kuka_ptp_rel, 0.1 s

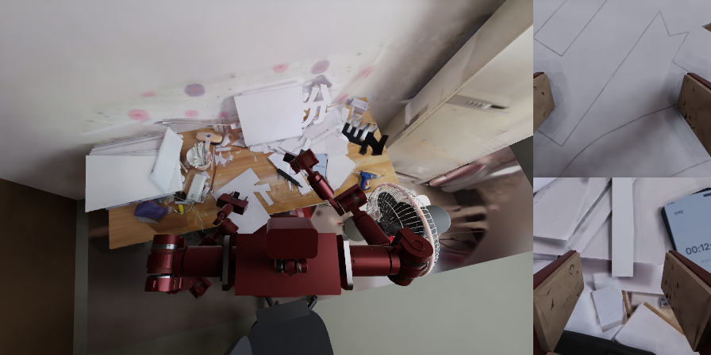R joints 146 -104 -124 -70 -5 107 57, 490 -118 121, 46 -21 -86, -42 -91 0, 44. L joints 95 89 -45 -112 17 76 -23, 311 212 20, 53 -20 -82, -35 -94 0, 74. Camera 35 49 1277, 29 1 -96, -1 -100 -1

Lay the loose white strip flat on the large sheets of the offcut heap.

R: GRIP(43.6)
L: PTP_REL {A1 -0.67, A2 0.52, A3 0.21, A4 -1.29, A5 -0.15, A6 2.71, A7 0.40}
